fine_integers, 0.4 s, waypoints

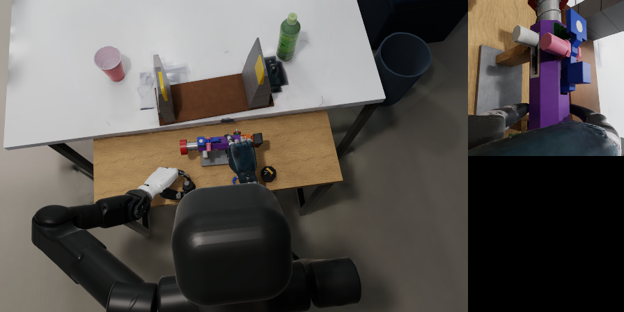R 448 -21 61, 64 49 -60, 68 -1 73, 41, tips -19 92 158, -25 153 172, -25 101 110, -42 106 103, -57 111 98. L 345 121 -25, -20 -68 -71, 95 -31 3, 31, tips 7 92 165, 4 136 180, 26 102 112, 42 102 104, 58 110 101. Camera 7 -12 1219, 32 -2 -95, -11 -99 -1
44791,-2052,6116,16490,20457,12850,4066,-1944,9226,15768,-2498,15324,17241,-2484,10067,10963,-4171,10564,10304,-5714,11129,9790,34550,12061,-2546,20634,14731,-8207,3060,656,9151,16505,363,13642,18014,2595,10190,11216,4206,10245,10357,5781,10957,10103

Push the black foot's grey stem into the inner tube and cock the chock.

44799,-2075,6133,16500,20439,12852,0,-1943,9150,15788,-2497,15370,17246,-2485,10067,10963,-4171,10564,10304,-5716,11128,9794,34776,12272,-1417,20753,14755,-8285,0,657,9076,16524,363,13642,18014,2594,10191,11214,4206,10245,10357,5781,10957,10103
